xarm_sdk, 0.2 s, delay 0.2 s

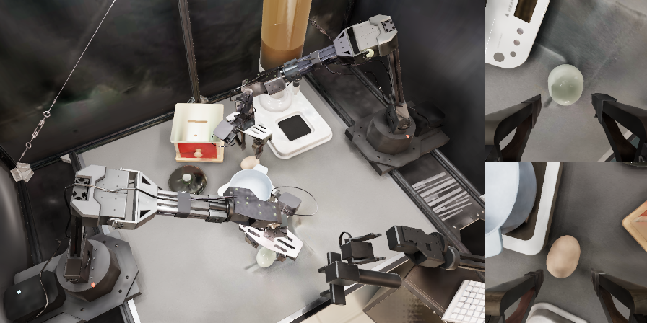R 139 -53 60, -25 9 -96, 92 33 -21, 52. L -156 57 73, 1 -3 -100, -85 -53 1, 51. Camera -411 264 977, 48 -26 -84, -46 -89 1
right.set_servo_cartesian([138.9, -52.6, 60.0, -167.6, -9.3, 107.4])
right.set_gripper_position(850)
left.set_servo_cartesian([-156.2, 57.5, 73.1, 179.4, -2.0, -58.1])
left.set_gripper_position(843)

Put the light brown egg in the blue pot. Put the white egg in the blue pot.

right.set_servo_cartesian([131.5, -49.9, 33.5, -167.6, -9.1, 107.5])
left.set_servo_cartesian([-156.3, 64.2, 29.1, 180.3, -1.5, -58.3])
left.set_gripper_position(850)
